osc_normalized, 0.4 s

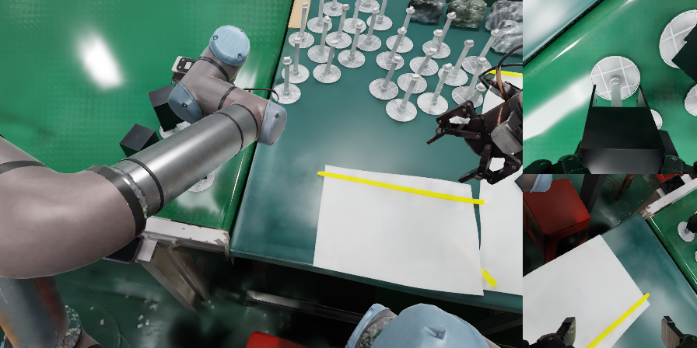R 406 -317 289, 10 42 -90, 71 61 36, 87. L 685 199 162, 35 35 -87, -69 72 0, 63. Camera 9 8 880, 53 4 -85, 2 -100 -4

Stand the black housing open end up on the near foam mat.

[0.039, 0.057, -0.129, 0.186, 0.154, -0.197, -1.00, 0.000, 0.000, 0.152, 0.000, 0.000, 0.000, 0.46]
